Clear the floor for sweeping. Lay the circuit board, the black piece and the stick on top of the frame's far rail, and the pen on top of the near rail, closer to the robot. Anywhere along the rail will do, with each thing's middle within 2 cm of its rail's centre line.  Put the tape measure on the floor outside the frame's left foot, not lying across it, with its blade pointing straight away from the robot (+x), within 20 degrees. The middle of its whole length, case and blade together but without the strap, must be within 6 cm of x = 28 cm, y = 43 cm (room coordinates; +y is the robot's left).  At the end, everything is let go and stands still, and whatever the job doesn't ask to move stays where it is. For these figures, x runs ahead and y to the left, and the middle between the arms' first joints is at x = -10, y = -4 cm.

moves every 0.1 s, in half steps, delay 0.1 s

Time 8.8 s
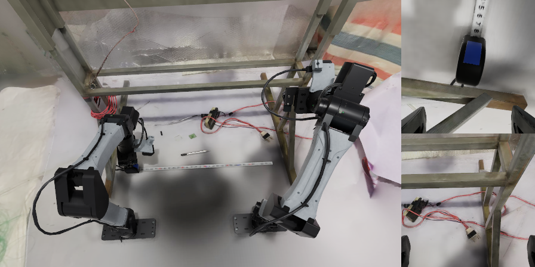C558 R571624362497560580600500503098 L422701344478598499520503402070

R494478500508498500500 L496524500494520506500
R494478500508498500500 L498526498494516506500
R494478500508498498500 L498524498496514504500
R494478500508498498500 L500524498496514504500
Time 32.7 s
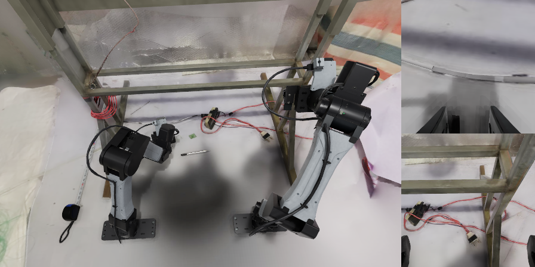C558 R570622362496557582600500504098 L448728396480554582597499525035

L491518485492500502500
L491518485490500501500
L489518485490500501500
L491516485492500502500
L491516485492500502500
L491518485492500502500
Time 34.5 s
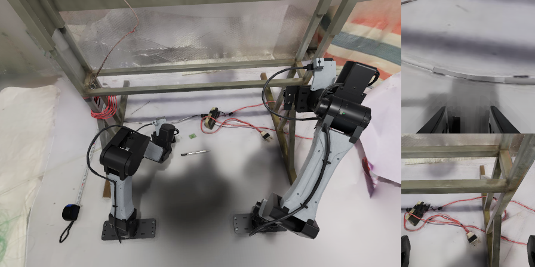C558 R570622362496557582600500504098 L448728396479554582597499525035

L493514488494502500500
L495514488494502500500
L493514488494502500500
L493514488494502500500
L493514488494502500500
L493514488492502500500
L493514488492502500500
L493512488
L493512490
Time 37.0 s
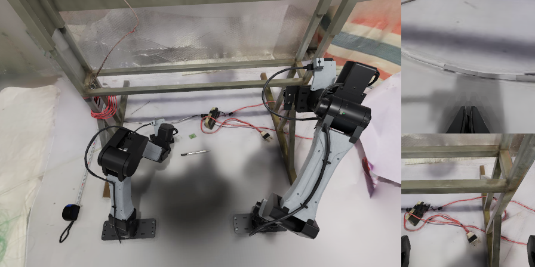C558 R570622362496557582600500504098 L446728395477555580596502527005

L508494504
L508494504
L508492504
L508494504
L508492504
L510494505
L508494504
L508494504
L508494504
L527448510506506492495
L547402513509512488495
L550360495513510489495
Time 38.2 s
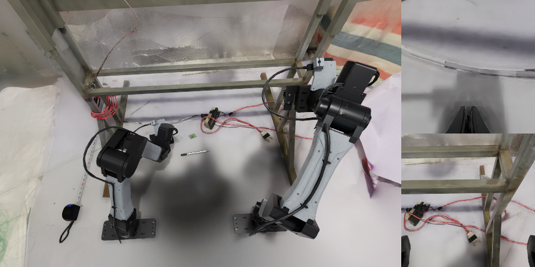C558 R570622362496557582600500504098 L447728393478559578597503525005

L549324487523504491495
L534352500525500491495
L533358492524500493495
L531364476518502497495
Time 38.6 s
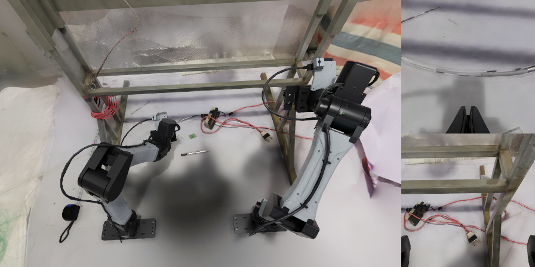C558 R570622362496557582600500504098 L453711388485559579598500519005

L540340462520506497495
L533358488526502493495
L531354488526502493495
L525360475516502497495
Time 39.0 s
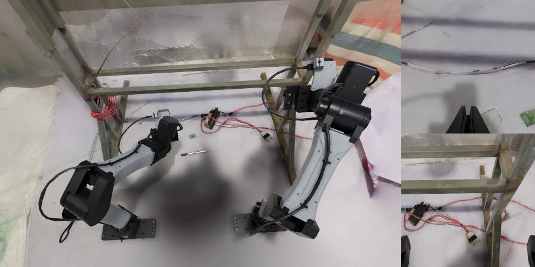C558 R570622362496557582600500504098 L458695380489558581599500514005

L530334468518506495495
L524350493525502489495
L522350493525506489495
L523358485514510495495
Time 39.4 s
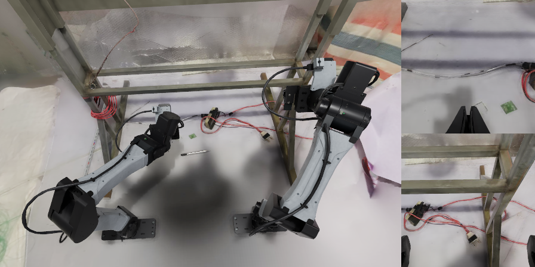C558 R570622362496557582600500504098 L462679374494558582600499508005

L531336482514516495495
L528356496519512491495
L528360496519514491495
L528370504510516499495
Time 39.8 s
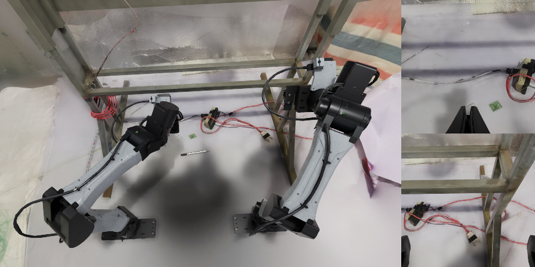C558 R570622362496557582600500504098 L465662371499557582600498503005

L533352518508518498495
L529354546510516499495
L524370563510514499495
L515404581510512501495
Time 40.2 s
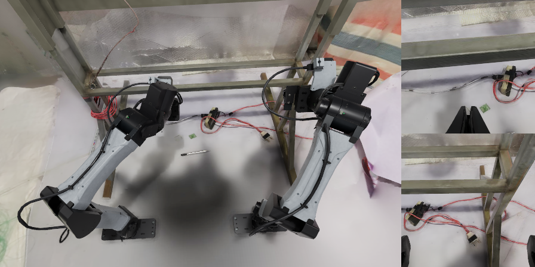C558 R570622362496557582600500504098 L469642373506558581600498494005

L511430589508510500495
L509450591506510502495
L508464565508508502495
L506468566510508501495
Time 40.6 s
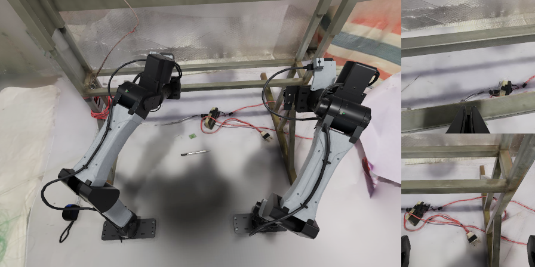C558 R570622362496557582600500504098 L471635386509559580600498490005

L502466572510508501495
L497468584510506501495
L498480572508506502495
L501482560508506502495
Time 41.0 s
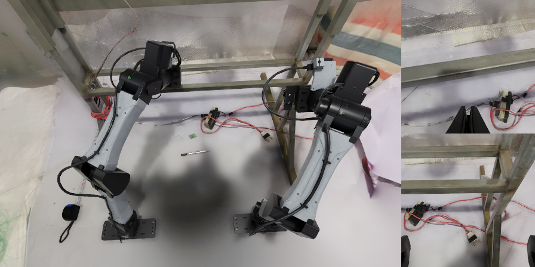C558 R570622362496557582600500504098 L471633397512558580599497488005

L497476552510506501495
L493472548512504501495
L492476542512504501495
L494480536510504501495
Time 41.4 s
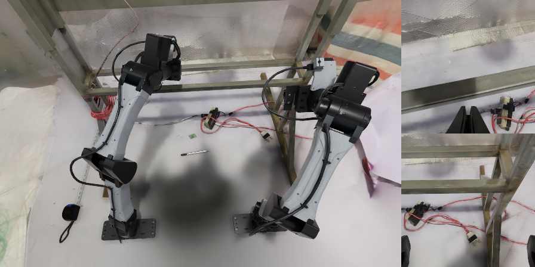C558 R570622362496557582600500504098 L471633404514558580599498485005

L494480530510502501495
L489478521510498503495
L483478513510496505495
L477476511510494505495
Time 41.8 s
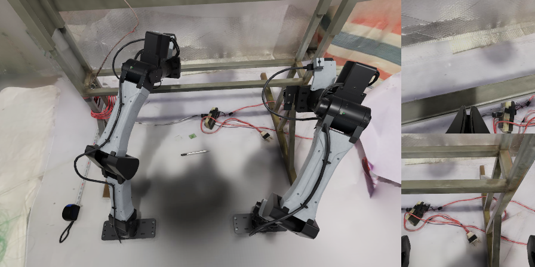C558 R570622362496557582600500504098 L471634406515558580599498484005

L475476509510492505495
L475474509510492505495
L480476507510494505495
L481474509510494503495
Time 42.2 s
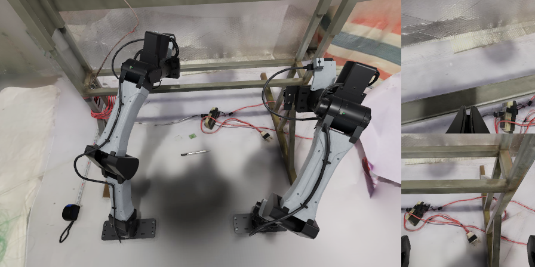C558 R570622362496557582600500504098 L471634406514558580599498484005

L481474509510494503495
L481472509510494503495
L481472509512494503495
L483470511512494503495
L483472511512494503495
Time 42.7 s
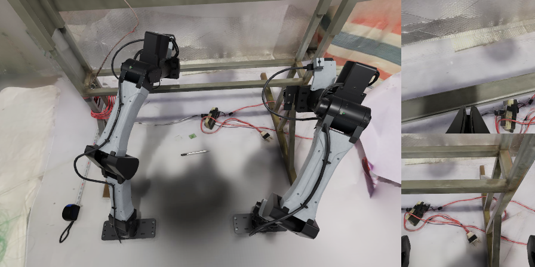C558 R570622362496557582600500504098 L470634406513559580599499484005

L483472509512494503495
L483472509512494503495
L483472509512494503495
L483472509512494503495
L483474509512494503495
L484478507508496502495
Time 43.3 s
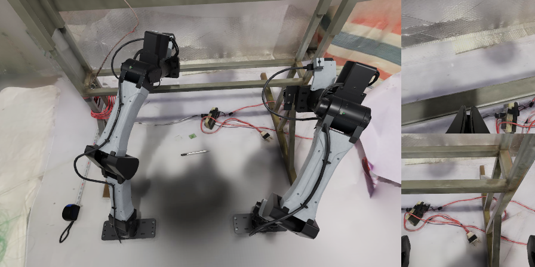C558 R570622362496557582600500504098 L470633407513557581599499485005

L488484501506496502495
L492484500
L492484500
L494486500
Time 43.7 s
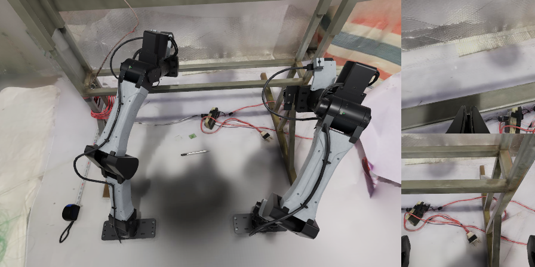C558 R570622362496557582600500504098 L469633407511556582599500487005

L496486500
L496486500
L496486500
L496486500
L496486500
L496486500
L496486500
L496486500
L501500514504500500495
L505510526
L506526532500502500495
L506540536
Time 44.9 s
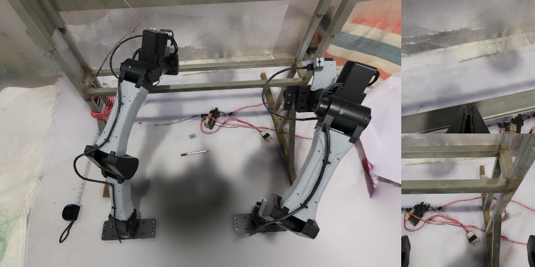C558 R570622362496557582600500504098 L469630409511552584599500487005

L508546531492504504495
L510550527494504502495
L509540523
L503536510498504500495
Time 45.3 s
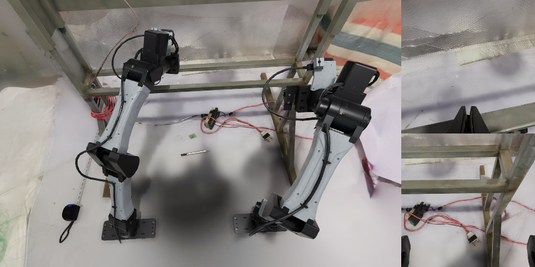C558 R570622362496557582600500504098 L469634413510552585599501487005

L500518500
L500512492
L501500490
L498500494500502498495
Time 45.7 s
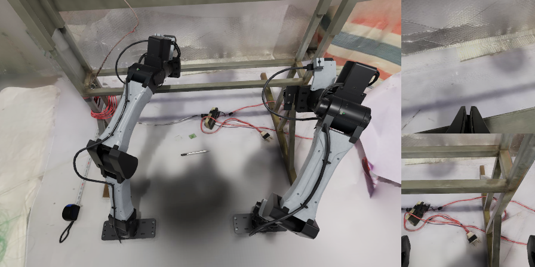C558 R570622362496557582600500504098 L469640415510553584599501487005

L500506498496500500495
L500508500
L500506500
L502506500
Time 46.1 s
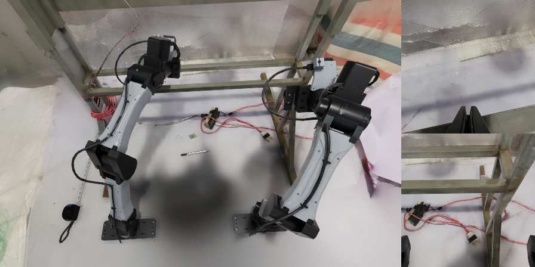C558 R570622362496557582600500504098 L469640415510553584599501487005

L502506500
L502506500
L502506500
L502506500
L502506500
L502506500
L502506502
L502506502
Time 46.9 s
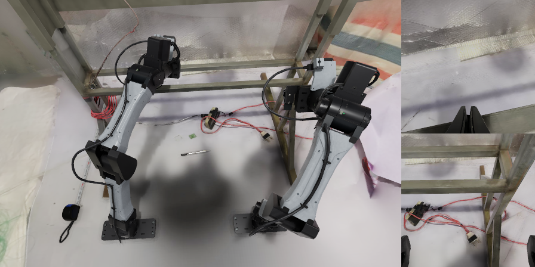C558 R570622362496557582600500504098 L469640414510553584599501487005

L502506502
L502506502
L502506502
L500502500498500500522
L500500500500500500522
L502498500500500500515
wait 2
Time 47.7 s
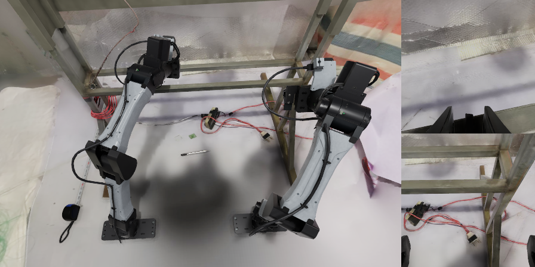C558 R570622362496557582600500504098 L469640414510554584599502488026

hold
L504500500
hold
L504500502
L504500502
L504500502
L504500502
L504500502
L504500502
L504500502
L504502502
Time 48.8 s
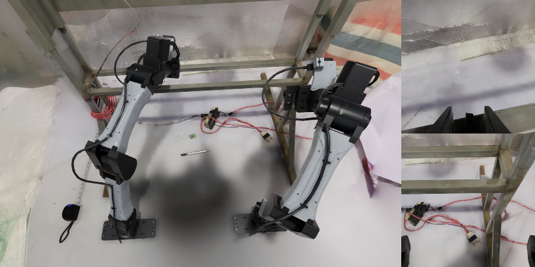C558 R570622362496557582600500504098 L469640414510554584599502488026

L504502502
L504504502
L504506502
L504506502
L504478494502500500500
L505452484504498502500
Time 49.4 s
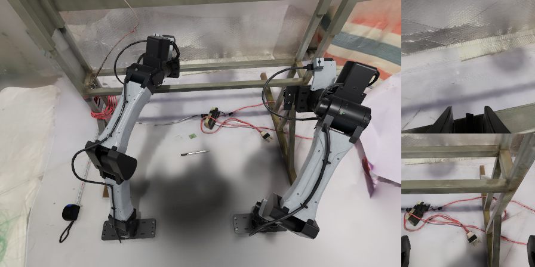C558 R570622362496557582600500504098 L468639414510554584599502488026

L499420454508496500500
L488406425512492499500
L493436409508486498494
L494452397508482496494
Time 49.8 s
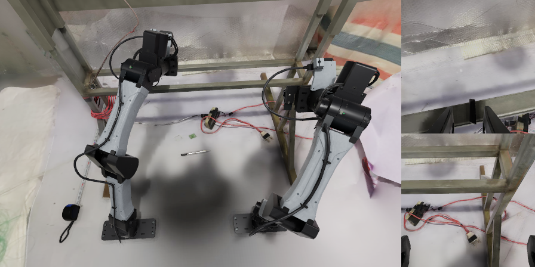C558 R570622362496557582600500504098 L468631408508554584599503489024

L492474393506476496500
L490492421504478498500
L490512433502472498494
L488530433500468498494
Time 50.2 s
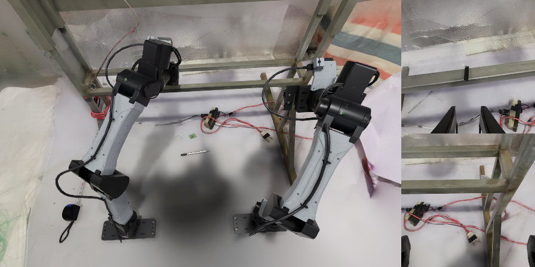C558 R570622362496557582600500504098 L468626392502552585600503496019

L490538421500466498500
L486522433504470496500
L475526440506468494494
L469544442506464496494
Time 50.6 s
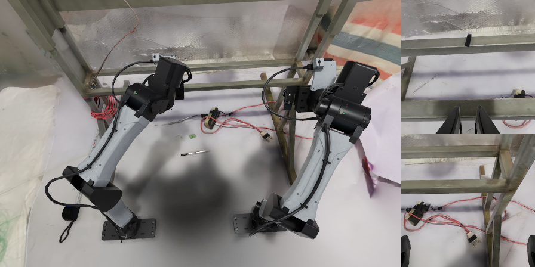C558 R570622362496557582600500504098 L470633382492554584600504507013

L471560440506462496500
L478540457508470496500
L474542470510468495500
L467552474512468495500
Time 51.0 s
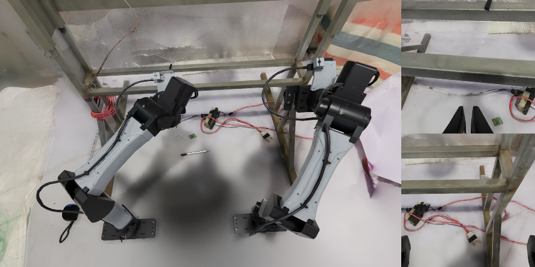C558 R570622362496557582600500504098 L467642374481554582598505520008

L466570470510466497500
L471550476508474498500
L473548486510474499500
L470554494510474499500
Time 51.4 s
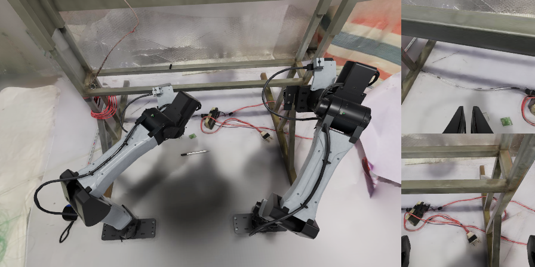C558 R570622362496557582600500504098 L464653371470554579594504533008

L466574494506472500500
L470562496506476502500
L470564502506476502500
L465576510506474504500
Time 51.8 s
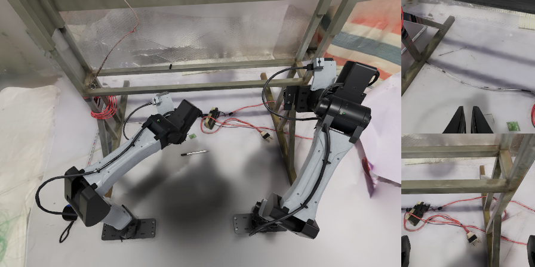C558 R570622362496557582600500504098 L461662371463553577591502542008

L459592514502470506500
L461578512500474508500
L461572516502474506500
L457572522504472504500
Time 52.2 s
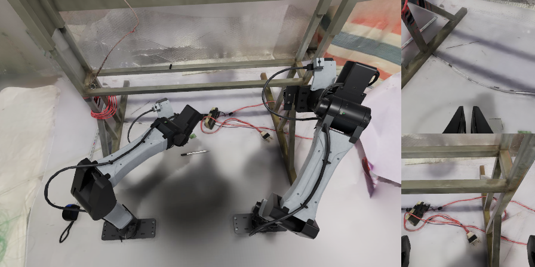C558 R570622362496557582600500504098 L458673373455553572585503552008

L450584525504468506500
L457574518502474506500
L460564526504474504500
L458554540508474502500
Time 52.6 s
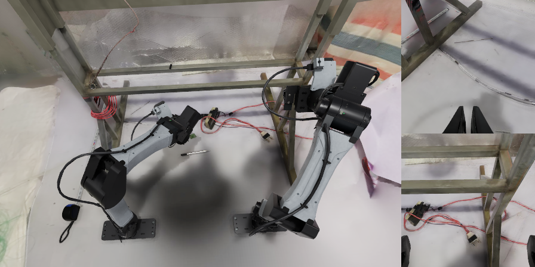C558 R570622362496557582600500504098 L453684378446553566578503562008

L457554550508472500500
L455552552506474500500
L457546554508476500500
L457548554506478500500
